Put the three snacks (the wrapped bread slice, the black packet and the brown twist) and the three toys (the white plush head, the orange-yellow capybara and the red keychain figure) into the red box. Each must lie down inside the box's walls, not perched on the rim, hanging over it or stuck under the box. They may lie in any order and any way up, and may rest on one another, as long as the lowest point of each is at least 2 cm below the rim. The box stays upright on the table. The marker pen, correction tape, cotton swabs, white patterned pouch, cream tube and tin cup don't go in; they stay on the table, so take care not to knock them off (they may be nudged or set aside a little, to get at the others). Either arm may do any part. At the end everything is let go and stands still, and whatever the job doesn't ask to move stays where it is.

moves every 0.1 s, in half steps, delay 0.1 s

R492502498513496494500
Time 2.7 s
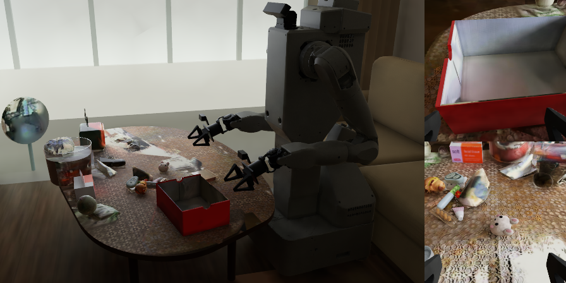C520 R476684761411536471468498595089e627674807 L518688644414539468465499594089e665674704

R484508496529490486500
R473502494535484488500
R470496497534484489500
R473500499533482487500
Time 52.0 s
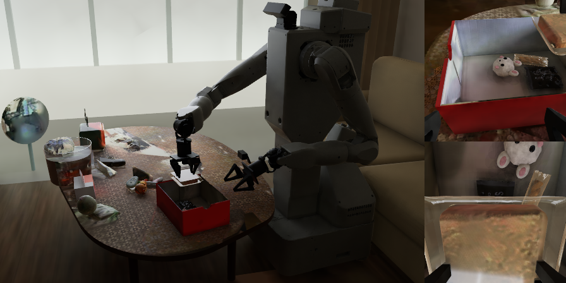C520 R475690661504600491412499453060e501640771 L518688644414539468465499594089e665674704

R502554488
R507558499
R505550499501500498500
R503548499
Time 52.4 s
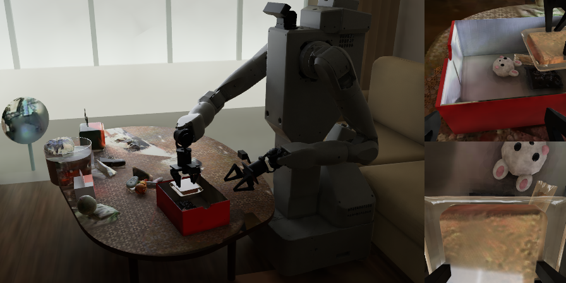C520 R475700659504599491411499454060e505643768 L518688644414539468465499594089e665674704

R506528497
R505522496
R502522497
R504524498e520520493
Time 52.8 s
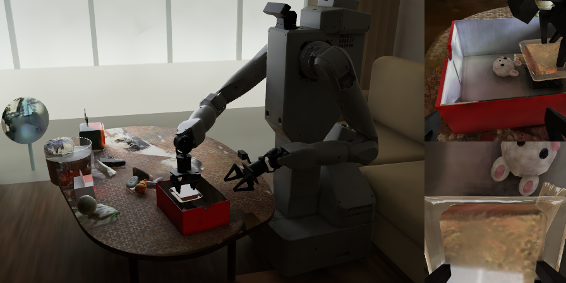C520 R475706659503600491411499454060e508646766 L518688644414539468465499594089e665674704

R505522499e523522492
R508520498
R508518498
R501514498
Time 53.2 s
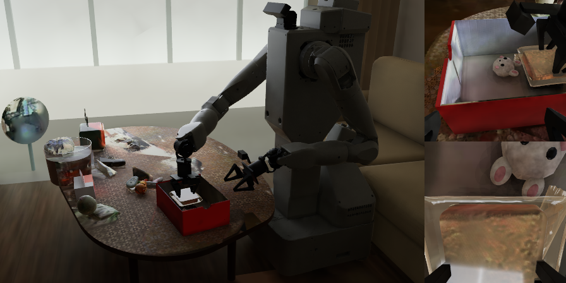C520 R475711659504599491411499454060e511649765 L518688644414539468465499594089e665674704

R498512499
R498506499498500499518
R499502497498500499518
R502500497500500500512e512510495
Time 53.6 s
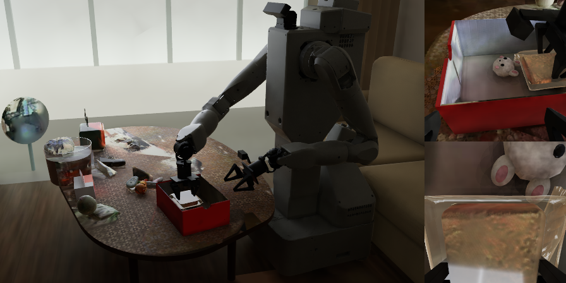C520 R475712659504599491411499454070e511649765 L518688644414539468465499594089e665674704

Re512510495
R506502497
R505504499
hold
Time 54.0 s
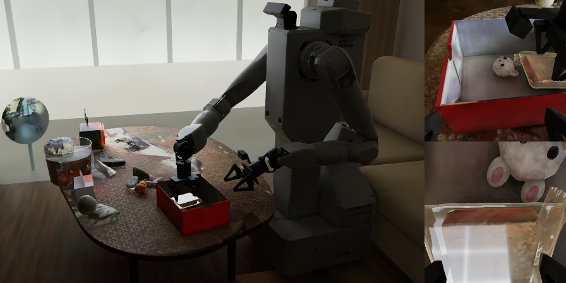C520 R475712659504599490411499454076e513650764 L518688644414539468465499594089e665674704

hold
hold
hold
hold
hold
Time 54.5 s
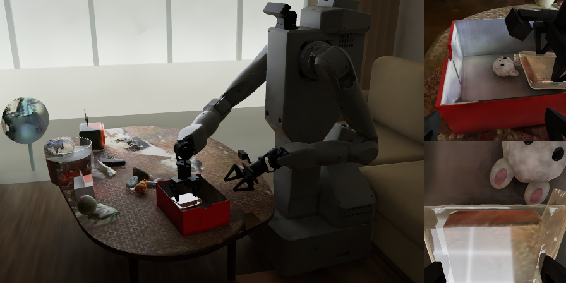C520 R475713659504599490411499454076e513650764 L518688644414539468465499594089e665674704

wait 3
R500476500
R500452500
R495428504
R481412510
R457418535
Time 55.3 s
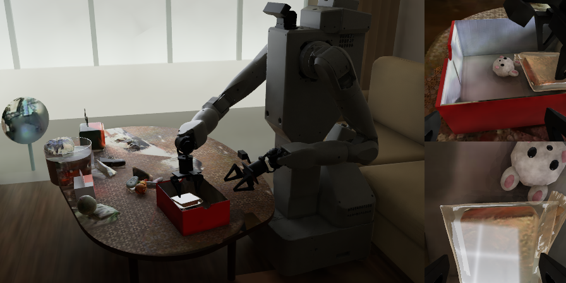C520 R478706658506599491412501453076e511649765 L518688644414539468465499594089e665674704

R444428553
R440454565499506502500
R441474568499506502500
R455486555
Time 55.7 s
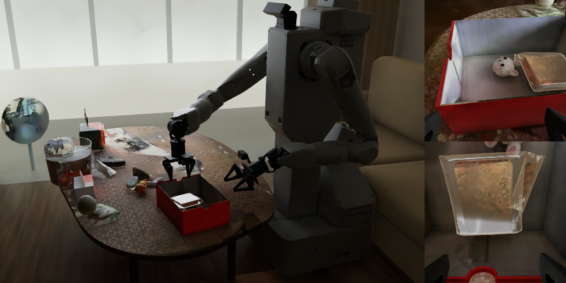C520 R467691668504599490411499455076e504643774 L518688644414539468465499594089e665674704

R460492551500502500500
R458494554500504500500
R463492548
R459496552500504500500e482480543
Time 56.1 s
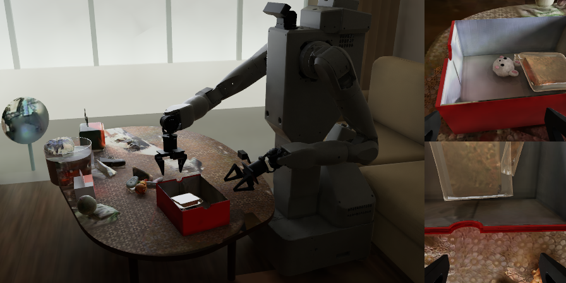C520 R459690677503599490410498457076e501642782 L518688644414539468465499594089e665674704

R453498558e481478545
R452496556502504501500
R449492554499510502495
R449496556500514500495
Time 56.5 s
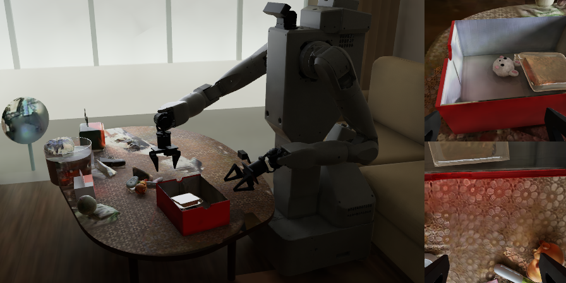C520 R452690688504599490409499459075e499639789 L518688644414539468465499594089e665674704

R461500549500514500490
R458502554500518500490
R454500557498520499490
R461502552498518499500e495488534
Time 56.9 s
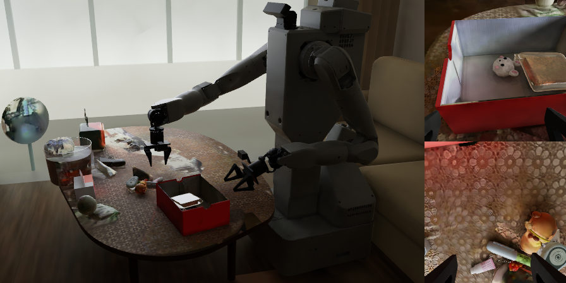C520 R443689697502599489405498468061e498638795 L518688644414539468465499594089e665674704

R458506557500518500500e496488535
R454506561500520500500
R459506552500518500500
R460510551498518499500
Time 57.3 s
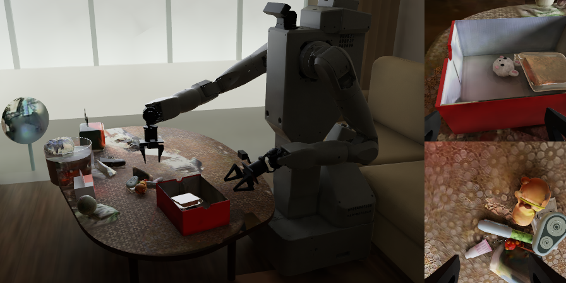C520 R434690707501599488402498480058e498637800 L518688644414539468465499594089e665674704

R460520553499520497500
R469524547501518498500
R475532539501520498500
R479534529498520499500
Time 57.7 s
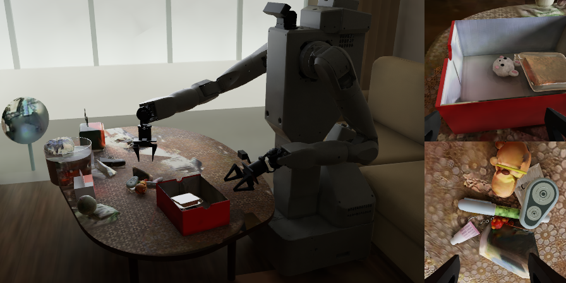C520 R426692716499599487400498492058e499638803 L518688644414539468465499594089e665674704

R482536527498518499500
R492534518499514497500
R499528506499510497500
R501522498498508499500
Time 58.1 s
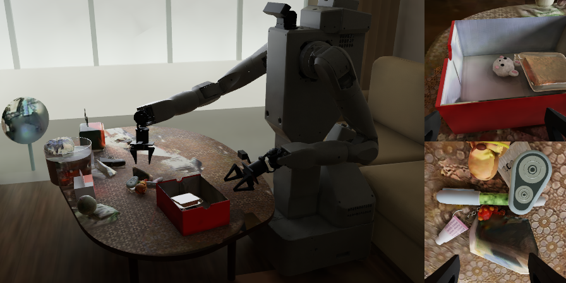C520 R422699721498599487400498503058e501640804 L518688644414539468465499594089e665674704

R503518495e514520487
R504518498e513520485
R505522499499504497500
R505522499
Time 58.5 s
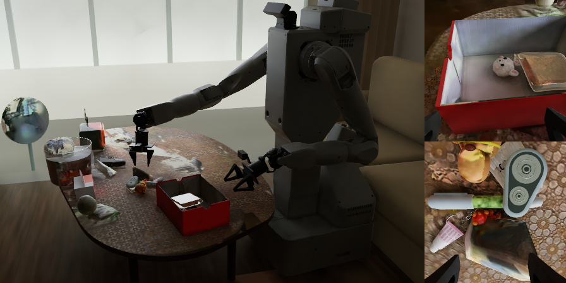C520 R421701721497599486400498507058e503643802 L518688644414539468465499594089e665674704

R503520499
R501510498500502500500
hold
hold
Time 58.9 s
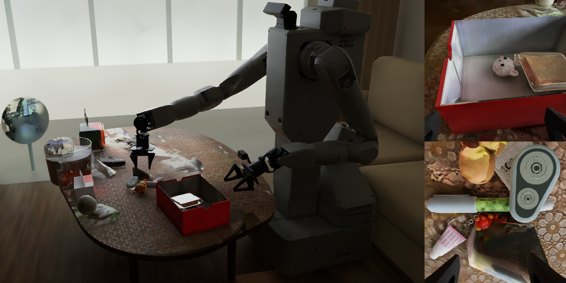C520 R422705721498599486400500508058e504644801 L518688644414539468465499594089e665674704

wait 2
R504526498500506500500
R507552495500512500500
R515568495501508498500
R518570492
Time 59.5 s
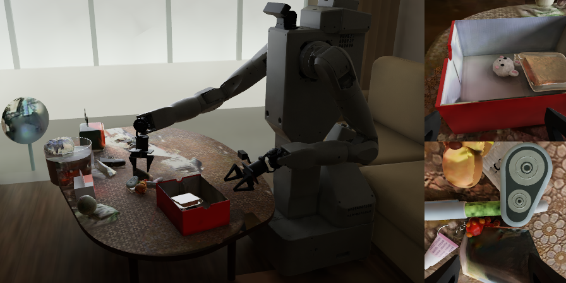C520 R421709721496599486401498513058e505647799 L518688644414539468465499594089e665674704

R510556490
R505542491e515520469
R502528492e514516476
R502522492
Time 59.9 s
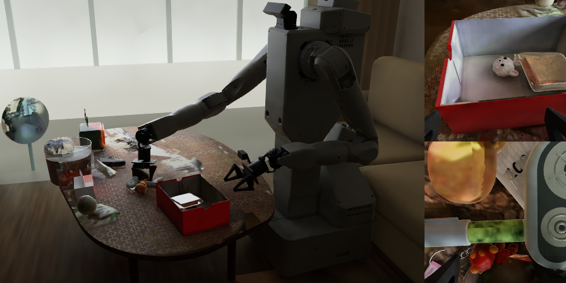C520 R423720720497599486401499514058e508651794 L518688644414539468465499594089e665674704

R505514496498500499495
R501504498498500499495
R503506499500500500495
R502506501502500501495
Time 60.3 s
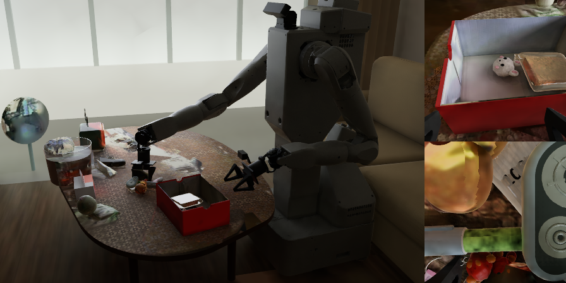C520 R423721719497599486401500514053e509651792 L518688644414539468465499594089e665674704

R502506501502500501495
R500504500500500500495
R500504500500500500495
R499504502502500501495
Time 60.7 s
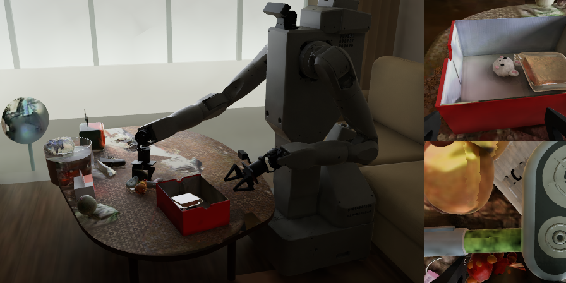C520 R423721719498599485401500514045e509651792 L518688644414539468465499594089e665674704

R499504502502500501495
R499504502502500501495
R499504502502500501495
R499502502502500501495
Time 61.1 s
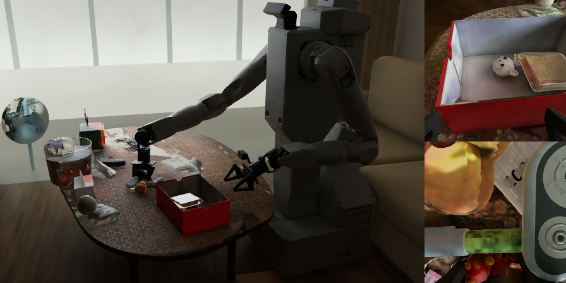C520 R423721719498599485401500514042e509651792 L518688644414539468465499594089e665674704

R499488502502500501507
R499476502
R499452502
R497430501
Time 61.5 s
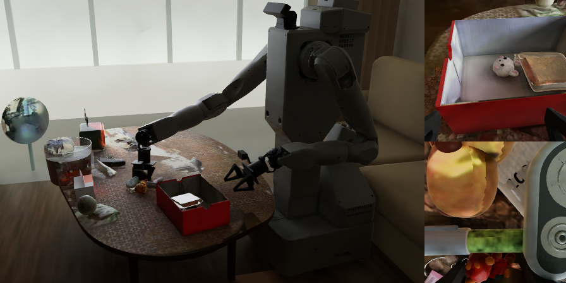C520 R424720718497599486401499514041e509651793 L518688644414539468465499594089e665674704

R494448503
R489470503e498498503
R496488502e504504498
R506496497
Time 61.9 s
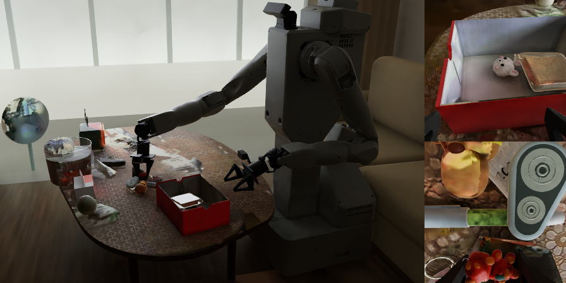C520 R422712720495599487401497515041e507649795 L518688644414539468465499594089e665674704

R510500494
R507496495
R501494498
R498494499
